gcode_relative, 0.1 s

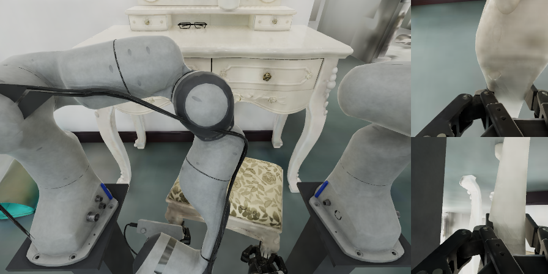R -17 -181 226, 81 -38 -44, 42 91 -1, 39. L 82 130 210, 87 -15 -47, -17 -98 0, 38. Camera -348 29 952, 79 -1 -61, -1 -100 0

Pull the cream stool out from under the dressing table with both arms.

T1 G91 G1 X-0.8 Y-0.2 Z0.5 A0.0 B-0.1 C-0.3 S79.0
T2 G91 G1 X-1.2 Y0.6 Z0.3 A0.0 B0.0 C0.1 S79.1
